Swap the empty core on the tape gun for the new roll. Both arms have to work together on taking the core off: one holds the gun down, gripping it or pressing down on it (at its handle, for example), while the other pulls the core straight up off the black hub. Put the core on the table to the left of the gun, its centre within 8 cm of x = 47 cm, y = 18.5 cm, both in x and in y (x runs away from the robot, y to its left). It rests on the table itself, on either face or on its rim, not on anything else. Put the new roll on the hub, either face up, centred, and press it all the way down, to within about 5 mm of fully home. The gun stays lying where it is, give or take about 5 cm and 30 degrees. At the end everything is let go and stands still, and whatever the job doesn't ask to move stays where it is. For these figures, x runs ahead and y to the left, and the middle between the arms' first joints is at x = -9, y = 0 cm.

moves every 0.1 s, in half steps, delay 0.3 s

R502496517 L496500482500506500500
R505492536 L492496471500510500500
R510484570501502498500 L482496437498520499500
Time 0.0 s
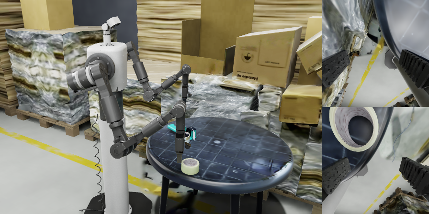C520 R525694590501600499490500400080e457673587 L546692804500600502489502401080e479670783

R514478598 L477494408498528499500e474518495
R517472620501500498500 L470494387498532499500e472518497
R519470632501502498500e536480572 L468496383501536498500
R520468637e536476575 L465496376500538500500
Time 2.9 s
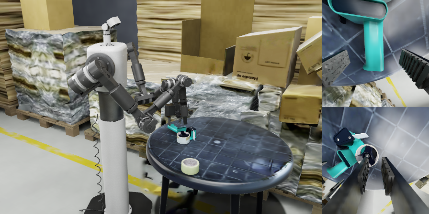C520 R539682677516599503502502400018e473659630 L524701717499600499414499448080e478670776

R498550496499492494500 L502522507501500498460
R495538496 L500506503501500498460
R498520499 L500502500500500500460
R498506499 L500502500500500500460e513494512
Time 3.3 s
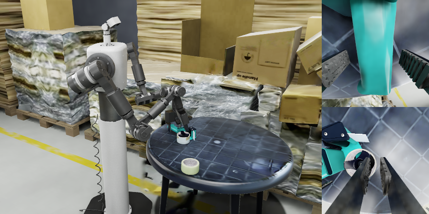C520 R541694676531595506520500402016e466667619 L523712717499600500414499449071e478672782

L500500500500500500460e514494511
L502500504500502500460
hold
hold
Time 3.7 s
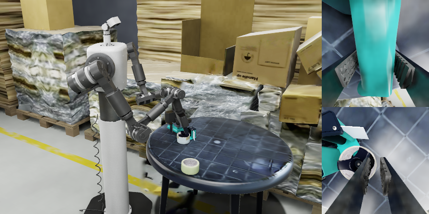C520 R541697676530595507521500402015e465669618 L523713717499600500414499448049e479672783

hold
hold
hold
hold
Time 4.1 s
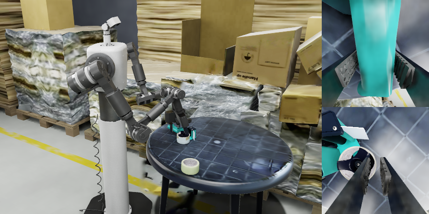C520 R541697676530595507521500402015e465669618 L523713717499600499414499449049e480672784

hold
R497516500
R493530500
R493546500
R497554498
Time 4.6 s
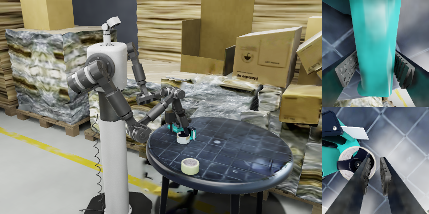C520 R541698676531595507521500402015e464669618 L523713717499600499414499449049e480672784

R496550499
R496544499
R498524499500500500484
R498508499500500500484
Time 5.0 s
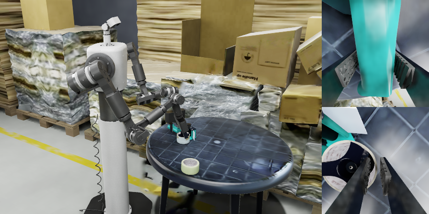C520 R540707676531595507521500402015e461672617 L523713717499600499414499449049e480672784

R500502500500500500495
R498502499500500500495
R498500499500500500495
hold
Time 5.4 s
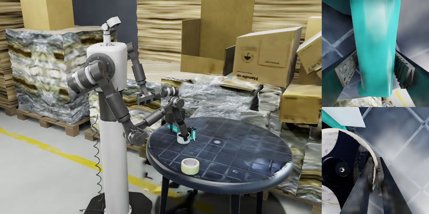C520 R540711676531595507521500402005e459673616 L524713717499600499414499449049e480672784

R500486500
R500470500
R502456501
R503448502
R504432501
R504418501
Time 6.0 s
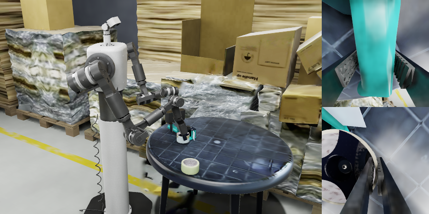C520 R539708676530595506521500402005e460672616 L523713717499600499414498450049e480672784

R506432502
R504450501
R502474501
R503492502
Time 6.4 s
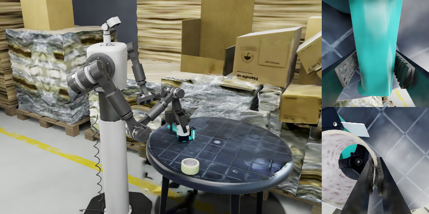C520 R539695675530595506522499402005e465668618 L523713717499600499414498449049e480672784

hold
hold
hold
L500500500500500500532
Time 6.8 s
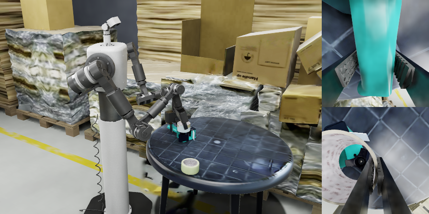C520 R540690675530595506521499402005e467667619 L523713717499600499414498449049e480672784

L500498500500500500532
L500484500500500500523
L501470498
L503440502500496500500
Re508494489 L502414507500494500500e530474490
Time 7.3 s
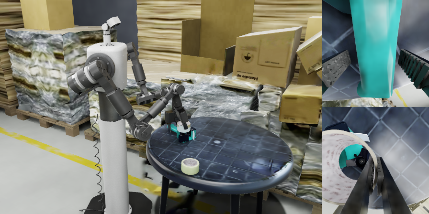C520 R540690675531595506521499402005e468667618 L523712718499600500414499449078e480671784

R502500514e514490498 L506428539498470499500e519490512
R508500526 L511448578500448497500
R514500558 L509470594500442500500
R519498582500498500495 L506484595500438500500
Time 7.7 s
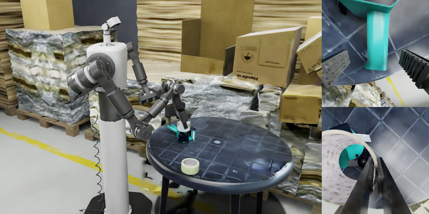C520 R540689676531595507521500402005e468666619 L523699720499600500418499443079e483669783

R520496600502496501495 L506488595500438500500
R521496608 L506488595497438500500e481518538
R522496607500496500496e532444564 L506490592497438500500e485516536
R521496608e534436561 L508490596500438500500
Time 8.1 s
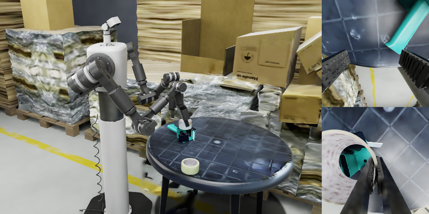C520 R544690689531595506522499402005e471661627 L526692740500600500451500413079e480672788

R523504602500496500496 L506490582500444500500
R522510601 L504490571500452500500
R510552563 L503494550500466500500
R500590527e500496503 L495498516496476502500e476496442
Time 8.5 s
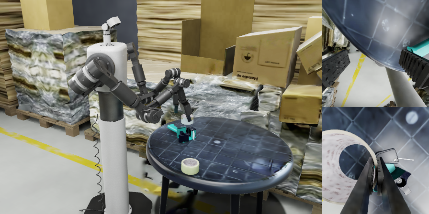C520 R549690711530595507524500403005e476651641 L528690759500600500496500400079e476676792

R496586502e504504485 L498498506497490500500
R498564493
R498542496 L498500496e506500509
R497530498 Le506502515
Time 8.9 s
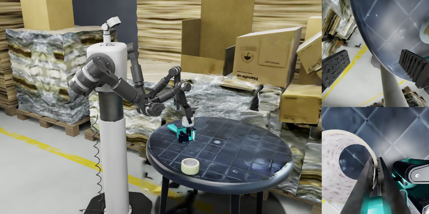C520 R551703723530595508525500403005e477646649 L529688770500600501519501402079e469676782

R501516498500500500524e512492491 Le506502515
R498506499499500502524e517488488 Le506502515
R504500495498500499511 Le506502515
Le506502515
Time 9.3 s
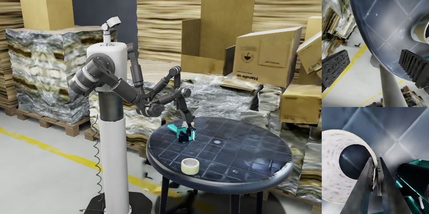C520 R551711723530595508525500403011e476646648 L528688769500600500520500402079e469676780

Le506502515
Le506502515
Le506502515
Le506502515
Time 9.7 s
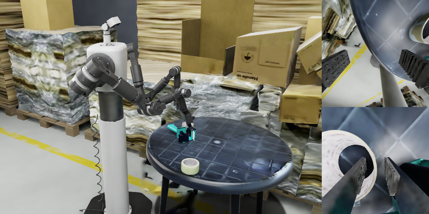C520 R551711722530595507526499403028e478645647 L528688769500600500520500402079e469676779

Le506502515
Le506502515
R500484500
R501468498
R502436497
R502410491
R501424448500498500510e529494444
R501448406499498502510e530514407
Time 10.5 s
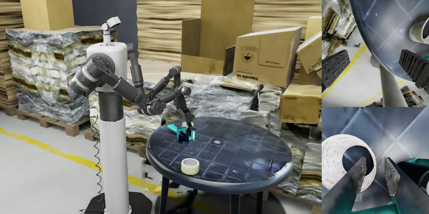C520 R551706722530595507525499403028e479645646 L528688769500600500520500402079e469676779

R505478376497500500500
R501498368499500502500
R498506366499500504500
R498506363498500503500
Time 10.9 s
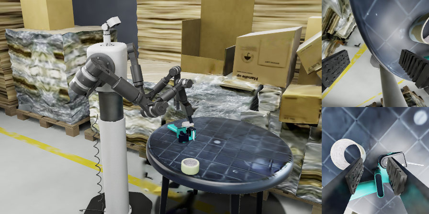C520 R550692709528596508526500404037e484645634 L528688769500600500520500402079e469676779

R499504364498498503500
R498504366
R496504365498500503500
R496504365
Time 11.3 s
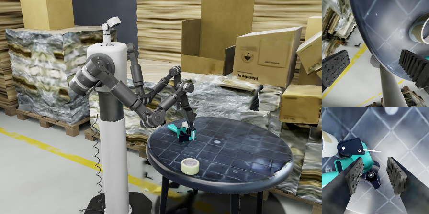C520 R549692682526596508528500404037e483651611 L528688769500600500520500402079e469676779

R496504365498502503500e468514409
R495504364496500505500e465510414
R494504368
R495504366498500503500
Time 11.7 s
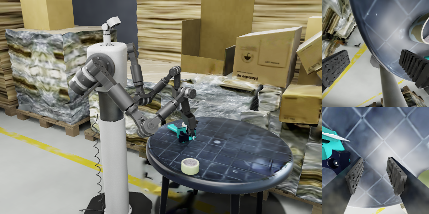C520 R548692655523597507529500404037e479654589 L528688769500600500520500402079e469676779

R494504365
R495502364498502503500
R492502364496500505500
R494502365
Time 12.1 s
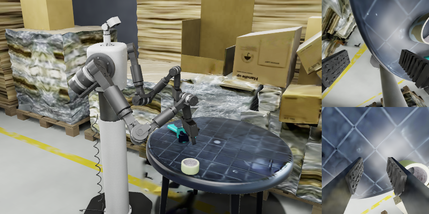C520 R546692628520598507531500405037e472654571 L528688769500600500520500402079e469676779

R496510379498500503500e459490442
R494518398e462496457
R495528446
R494538481
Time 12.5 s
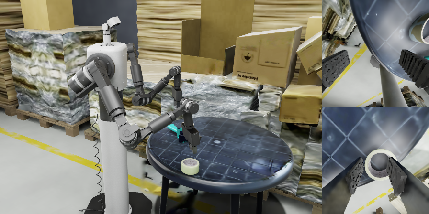C520 R545692601518598506533500405037e464650554 L528688769500600500520500402079e469676779

R497524498
R497508500
hold
hold
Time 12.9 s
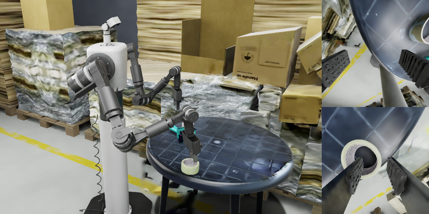C520 R545698591518598506532500405037e459650549 L528688769500600500520500402079e469676779

R500512493
R502526487
R500544487
R499556492
R496550495
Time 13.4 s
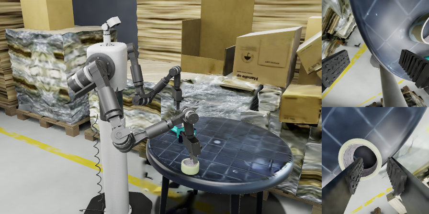C520 R545700591518598506532500405037e458651550 L528688769500600500520500402079e469676779

R497538498
R497520500499500502462
R498506503499500502462
R502500501500500500479
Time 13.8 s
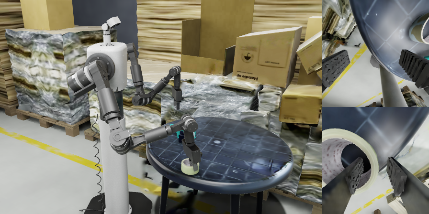C520 R545709588518598506532500405037e455654550 L528688769500600500520500402079e469676779

R500500500500500500488
R500500500500500500488
R500500500500500500488
R499484504
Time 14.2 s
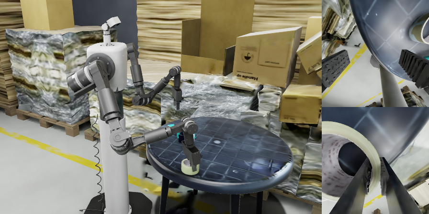C520 R545711589517598505532500405012e455654551 L528688769500600500520500402079e469676779

R500468507
R500452543
R500442577
R502432601
R500424610
R500434620
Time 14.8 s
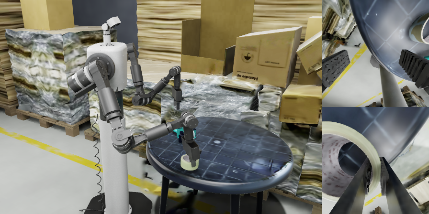C520 R544705594516599505531499405012e458653553 L528688769500600500520500402079e469676779

R500446627
R498466636
R498484639e538516606
R494494641e530516613
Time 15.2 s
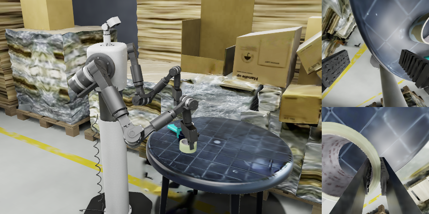C520 R543691617516599504531499405012e469653565 L528688769500600500520500402079e469676779

R492496644
R492496641
R491496638
R494498618
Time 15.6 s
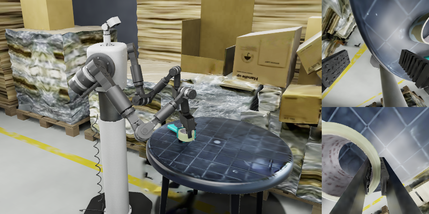C520 R542688645517598504531499405012e477655586 L528688769500600500520500402079e469676779

R495500596
R496516555
R498528523e484516521
R496530505e484518508
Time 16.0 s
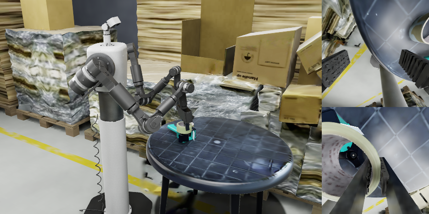C520 R541688671517598505532499405012e481655605 L528688769500600500520500402079e469676779

R496526502
R500514500
R500504500
hold
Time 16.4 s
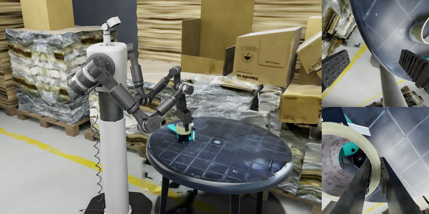C520 R541693676517598505532500405012e479656610 L528688769500600500520500402079e469676779

hold
R497506500
R494512501
R496516499
R500518500
